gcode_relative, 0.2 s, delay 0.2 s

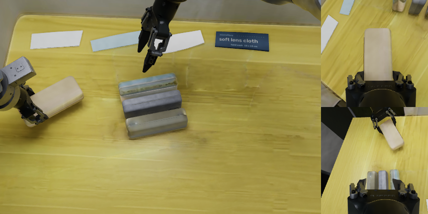R 555 -54 226, -25 44 -86, 95 -4 -30, 66. L 579 216 62, 20 -19 -96, -94 -30 -14, 68. Camera 96 21 1005, 39 -10 -91, -25 -97 0

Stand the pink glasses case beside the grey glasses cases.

T1 G91 G1 X0.0 Y-0.3 Z-0.1 A0.0 B0.0 C0.0 S66.1
T2 G91 G1 X-4.6 Y-18.6 Z22.8 A0.5 B-4.1 C-1.2 S27.8
